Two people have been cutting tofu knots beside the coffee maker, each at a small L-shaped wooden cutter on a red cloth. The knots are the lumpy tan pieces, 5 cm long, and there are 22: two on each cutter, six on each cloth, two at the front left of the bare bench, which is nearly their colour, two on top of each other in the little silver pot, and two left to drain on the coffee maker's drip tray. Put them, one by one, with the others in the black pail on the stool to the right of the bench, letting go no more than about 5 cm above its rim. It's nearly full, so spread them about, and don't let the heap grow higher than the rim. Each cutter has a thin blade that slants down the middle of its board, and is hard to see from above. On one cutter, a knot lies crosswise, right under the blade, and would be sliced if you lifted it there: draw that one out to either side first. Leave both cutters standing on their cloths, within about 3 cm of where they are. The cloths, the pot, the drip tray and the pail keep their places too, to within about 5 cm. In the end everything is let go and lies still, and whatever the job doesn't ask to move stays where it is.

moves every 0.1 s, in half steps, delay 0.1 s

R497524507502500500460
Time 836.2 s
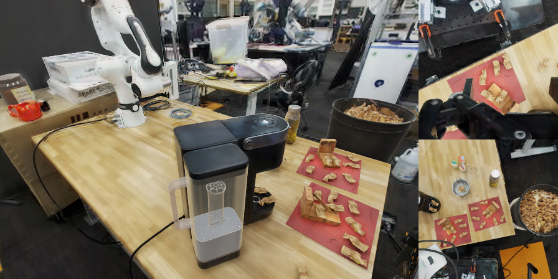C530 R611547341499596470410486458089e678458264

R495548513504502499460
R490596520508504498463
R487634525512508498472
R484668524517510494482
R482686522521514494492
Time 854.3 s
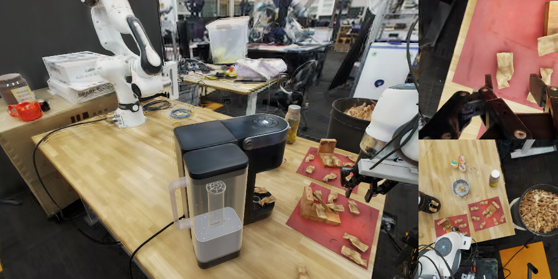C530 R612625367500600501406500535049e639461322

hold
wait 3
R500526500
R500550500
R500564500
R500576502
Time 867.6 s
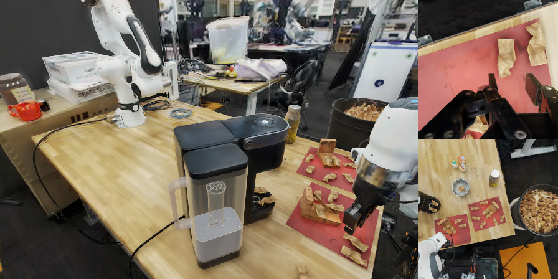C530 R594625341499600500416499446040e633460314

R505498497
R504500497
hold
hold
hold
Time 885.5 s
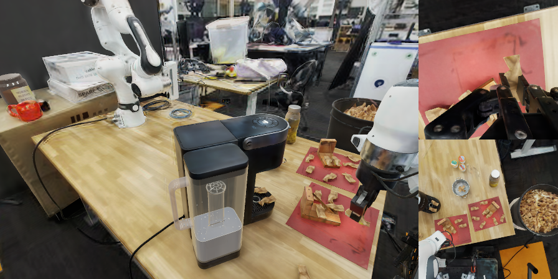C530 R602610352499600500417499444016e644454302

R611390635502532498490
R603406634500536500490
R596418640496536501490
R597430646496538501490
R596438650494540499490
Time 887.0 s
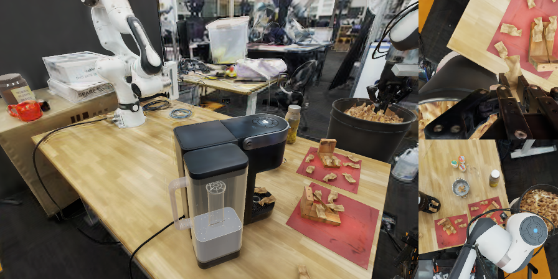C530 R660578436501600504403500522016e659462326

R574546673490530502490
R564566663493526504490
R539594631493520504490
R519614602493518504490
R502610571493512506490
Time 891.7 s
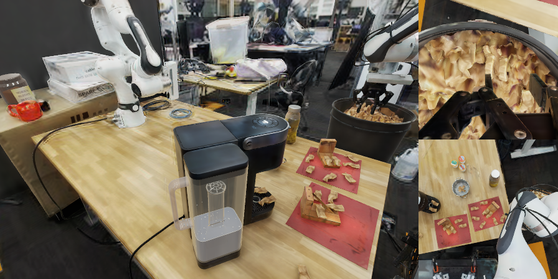C530 R669592463499600500406499535049e662480350

R451420390500462498500
R429448361499452496500
R417470343499444494500
R408492339503434493500
R407506343505428495500
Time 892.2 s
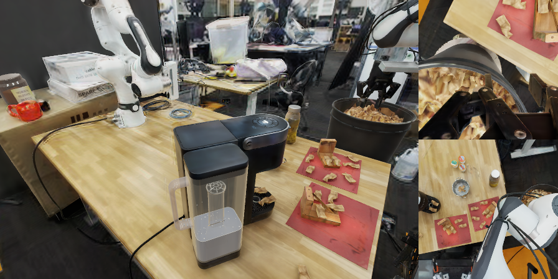C530 R655582441497600497400497507049e659466334

R406514348507424494500
R409518351509422496500
R408520357509420496500
R407522362509418496500
R406524368510418498500
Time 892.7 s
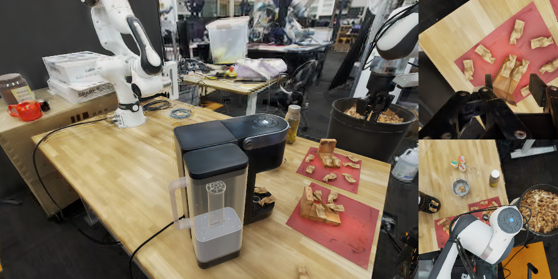C530 R635587412499600495409497458049e655457317

R403528373510418500500
R402534377511420502500
R398538382509422502500
R395546387509428504500
R392552391509432504500
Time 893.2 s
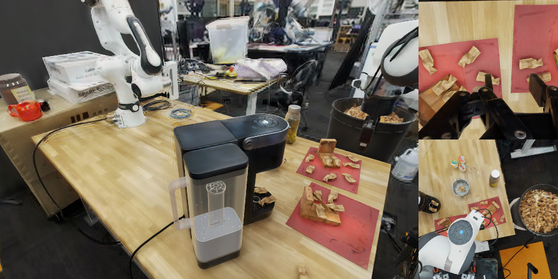C530 R617596385502600496441498419049e651454306

R391564398509438504500
R392572401507442507500
R405580423507452507500
R415588442505462505500
R435582472503474505500
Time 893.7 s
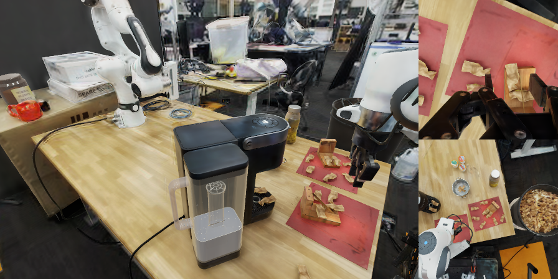C530 R602609363503600499474500404049e646455306

R445576491501484506500
R455552507501494506500
R461532520503500505500
R463514528503502505500
R464504532505502505500
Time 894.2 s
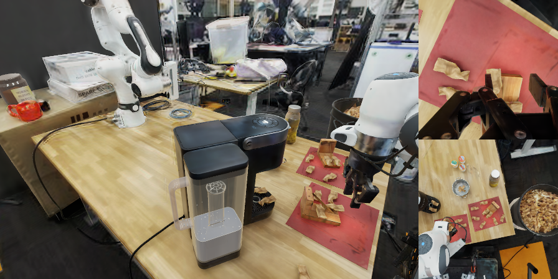C530 R600618358503600498481498402049e643458315

R463502530505502505500
R465502530505502505500
R470504522503504505500
R478506515
R489506508
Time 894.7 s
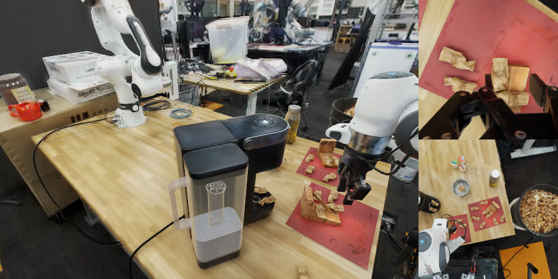C530 R596618362500600500480500402049e642458317

R498504502
hold
R504498497
R504496497
R502496500
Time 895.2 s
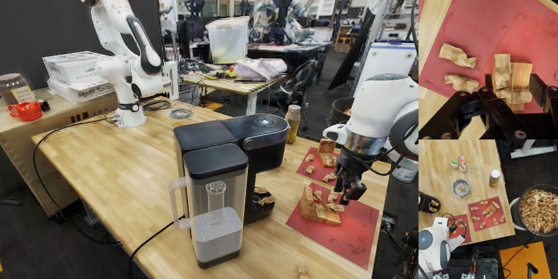C530 R595619362500600499480499402049e641459319

R504496499
R504496499
R504496497
R504496497
R504496497
R504496497
R504496497
R504496497
R502496500
R502496500
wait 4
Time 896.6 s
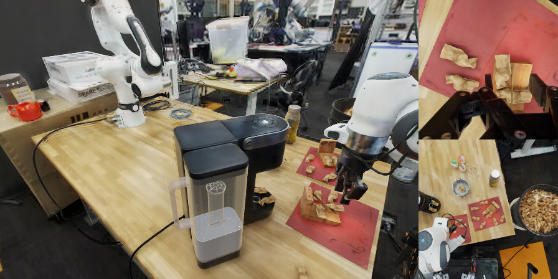C530 R595618362500600500480500402049e641459319

hold
R502532500
R504562501500498500500
R504582501
R500594498
R496576499
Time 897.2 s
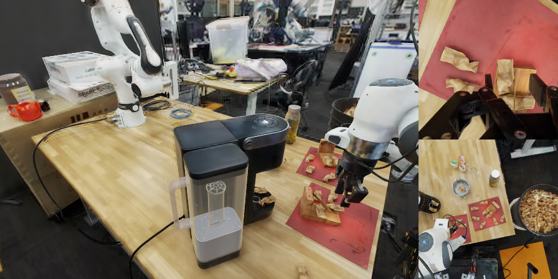C530 R597624361500600502481501402049e640461322

R491554506
R490534512
R491522516
R493518516
R494516511
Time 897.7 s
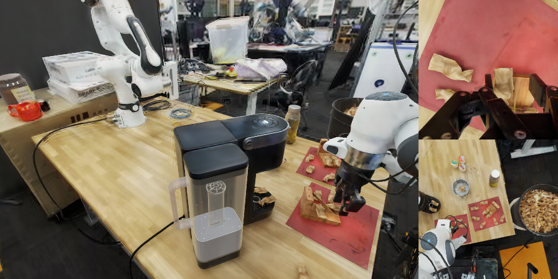C530 R596629361500600500481500402049e636465328

R497514505500500498460
R498510502500500498460
R500506500500500500460
R500500498500500500465
R502496500500500500474
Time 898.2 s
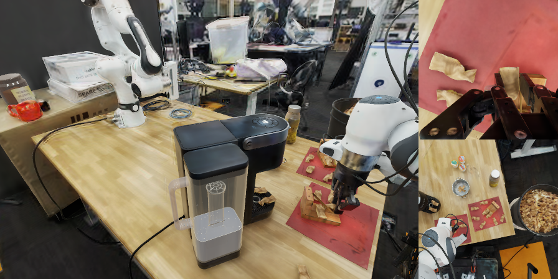C530 R596631362500600500481500402016e634467330

R502496500500500500483
R502496500500500500485
R502496500500500500485
R502496500500500500485
R502496500
R502496500
R502496500
R502496500
R505474505
R507450513
R523420532500506500490
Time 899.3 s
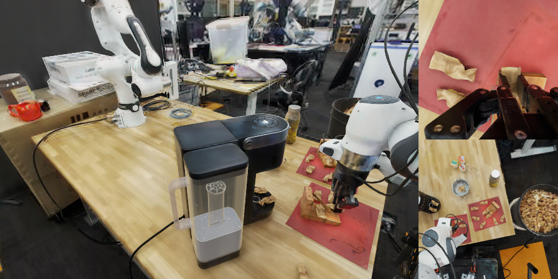C530 R595629364499600500479500402016e637465327

R542398547500510498490
R574386571499522496490
R599384584499530496490
R615390593497542496490
R616396599498550498490
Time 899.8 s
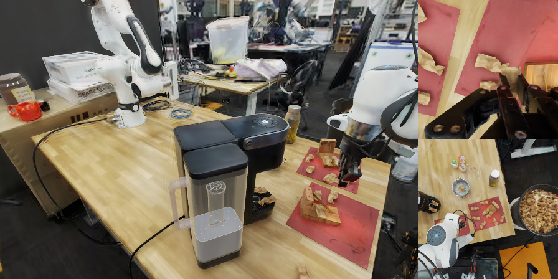C530 R609610380500600501460501408016e647458318

R613404604498560498490
R610412608496566501490
R609422613496574501490
R607430615495580503490
R606440619495584503490
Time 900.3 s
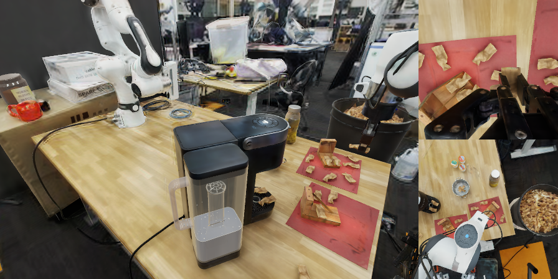C530 R630596400502600503428503431016e653455312

R606448621495586505490
R605460626493586506490
R606472630493586506490
R607484635491584506490
R608492639491582506490
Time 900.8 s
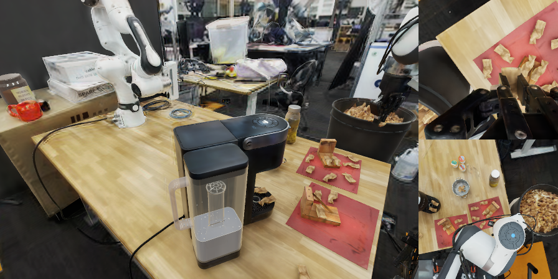C530 R653584422502600504402503478016e658457318

R612504641491576506490
R615514642493572506490
R612536630493564506490
R606554619493558506490
R586582591493546507490
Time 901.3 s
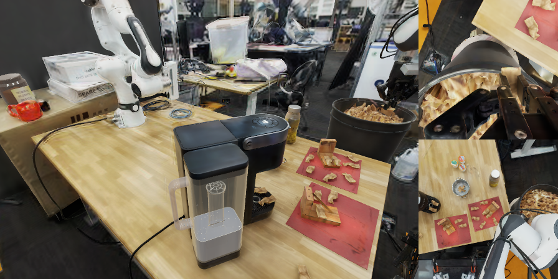C530 R678582444503600503403502523016e664465334

R567602568493536507490
R542600545493526507490e508574582
R523590534495518505490e501564567
R506560529497512505533
R493538526499506504533
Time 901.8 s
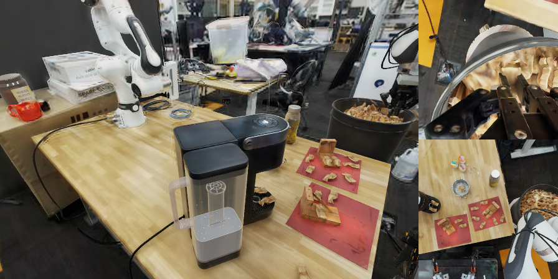C530 R690596451501600500408501539016e668475346

R486522521501504504532
R485514515500502502523
R484514511500502502515
R486516509498502502505
R487518509
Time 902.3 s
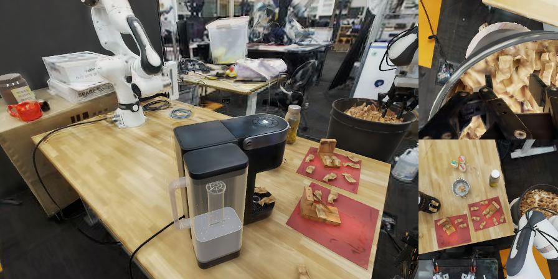C530 R689597453500600500408500540048e668477348

R493516506
R499510504
hold
hold
R502494498
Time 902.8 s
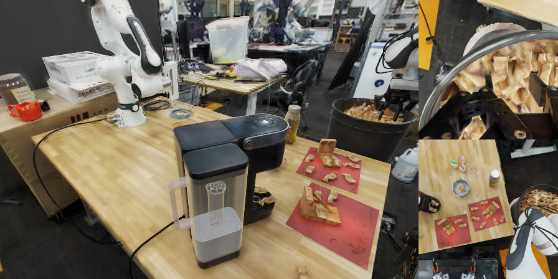C530 R689599454500600500409500541048e667479349

R499496496
R499496494
R499498494
R498498492
R499498494
R499498494
R499496494
R499496496
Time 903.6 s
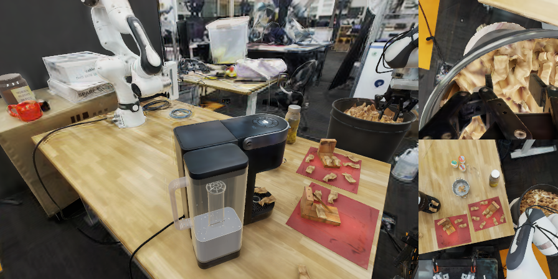C530 R689599454500600499409500541048e667479350

R499496496
R499496496
R499496496
R499496496
R499498496
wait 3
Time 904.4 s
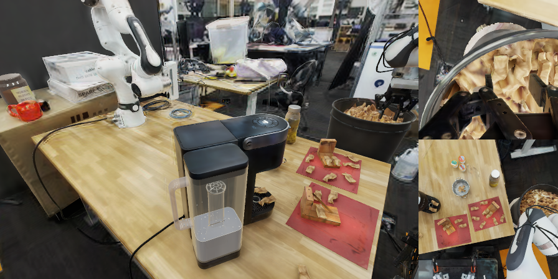C530 R688598454500600499409500541048e667478348

hold
R487482488
R475464478
R450438457502502500500
R426418437
R398428410500508500500
R378446392500510498500
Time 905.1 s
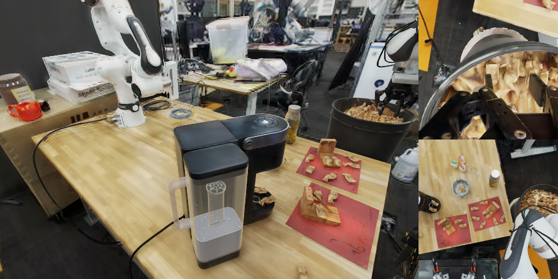C530 R680590448499600500409499540048e664472342

R367482376500512498500
R365508368501514496500
R367530370505514495500
R372542373505516493500
R377546376507516494500
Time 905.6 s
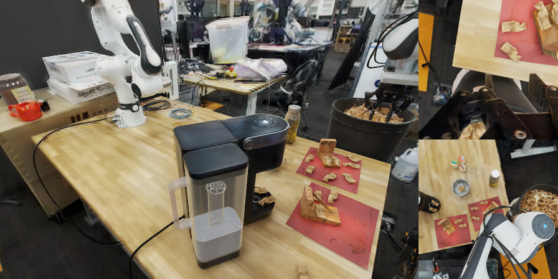C530 R651591422498600496412500547048e657461326

R378546382507516494500
R379548388509516494500
R380550392509516494500
R379556396509516496500
R377562398509516496500
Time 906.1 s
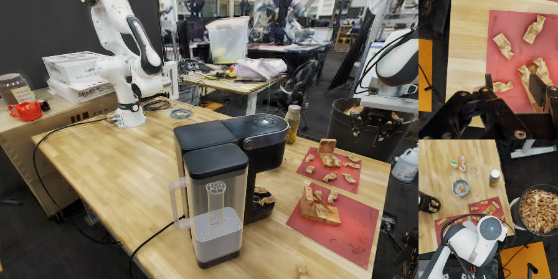C530 R629601401499600496416501554048e651458319

R379572404510514498500
R380580410508512498500
R394588428508510500500
R407598445506510501500
R433592473506508501500
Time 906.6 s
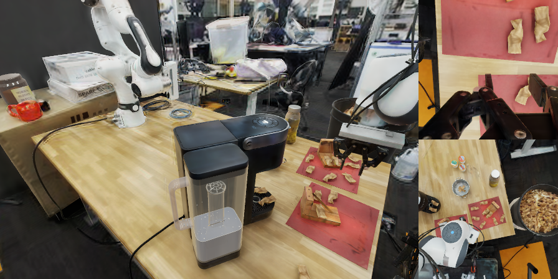C530 R609614380500600498420501559048e645459320

R452584493504506501500
R472560512504504501500
R480538524
R484520532506502501500
R482510534506502501500
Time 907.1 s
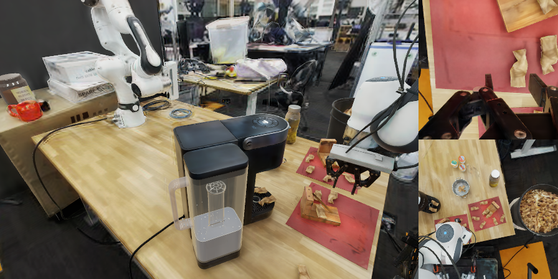C530 R606624376500600497421502561048e640463326

R480508533506502501500
R479508529506502501500
R482510524
R489512515
R495510507
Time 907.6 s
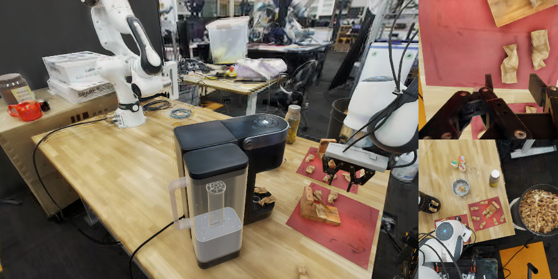C530 R603624379500600500421500562048e639464328

R500506502
R502500500
R502496500
R502494498
R502494498
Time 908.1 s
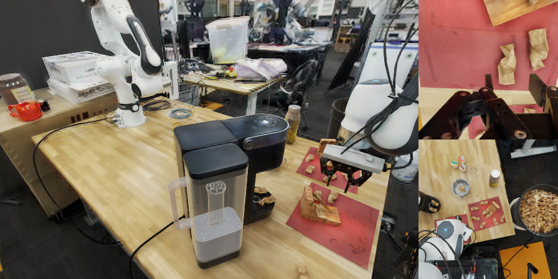C530 R603626380500600500421500562048e638465329

R502494498
R502494498
R502494498
R502494498
R502494498
R502494498
R502494498
R501496496
R503498495
R503500493
R503500493
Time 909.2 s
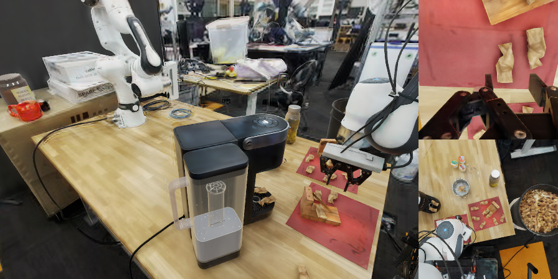C530 R603625380500600501421500562048e638465329

R501500496
hold
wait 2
R504526499
R505550497
R506564499
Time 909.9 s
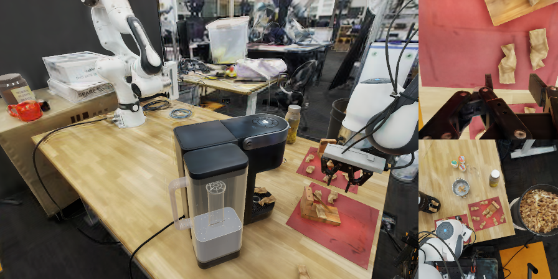C530 R604626379500600500421500562048e637466330

R503576504
R499564506
R496548511
R493532516
R492522520
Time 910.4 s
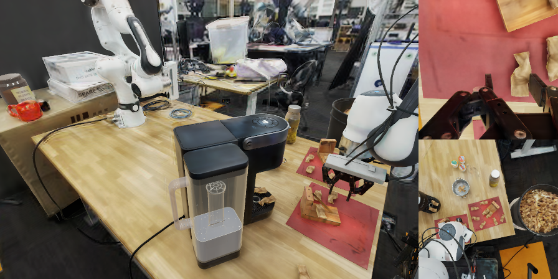C530 R605633377500600499421501561048e635469334

R492518520
R494518520
R495520515502502500460
R496518509500502500460
R497512505500500500460
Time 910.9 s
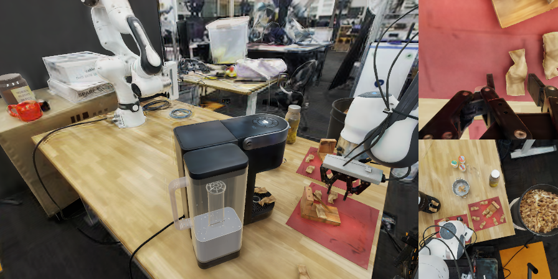C530 R604634379500600500422500562035e634470335

R498504502500500500465
R500498500500500500474
R502494500500500500484
R502494500500500500485
R502494500500500500485
R502494498500500500485
R502494498
R502494498
R502494498
R502494498
R502470500
R504448499
